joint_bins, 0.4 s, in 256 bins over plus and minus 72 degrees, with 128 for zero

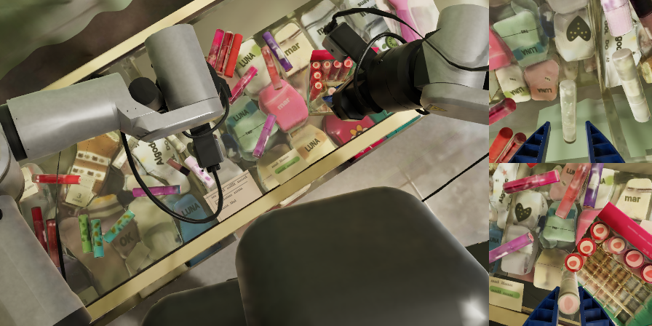R joints -56 -85 52 -131 99 -59 123, 342 -168 102, 27 33 -91, 52 -84 -15, 16. L joints -93 46 -86 -102 -101 -73 2, 393 65 54, 17 2 -98, -13 99 0, 31. Camera 106 40 950, 18 -4 -98, -23 -97 0

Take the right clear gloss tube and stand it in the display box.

129 130 130 129 131 129 128 1 125 127 121 131 130 134 128 80
